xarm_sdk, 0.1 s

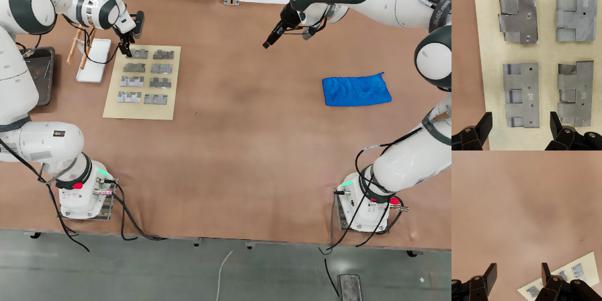R 508 -144 236, -1 45 -89, -88 41 22, 62. L 612 459 39, 1 0 -100, -100 2 -1, 77. Camera -285 1 1067, 37 0 -93, 4 -100 2
right.set_servo_cartesian([508.3, -143.7, 235.8, 166.1, 23.4, -120.6])
right.set_gripper_position(596)
left.set_servo_cartesian([611.9, 458.7, 39.4, -179.5, 0.2, -91.1])
left.set_gripper_position(731)

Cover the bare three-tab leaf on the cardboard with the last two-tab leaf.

right.set_servo_cartesian([508.1, -143.6, 236.0, 166.2, 23.4, -120.6])
right.set_gripper_position(598)
left.set_servo_cartesian([597.1, 454.9, 102.4, -180.4, 0.1, -90.4])
left.set_gripper_position(728)
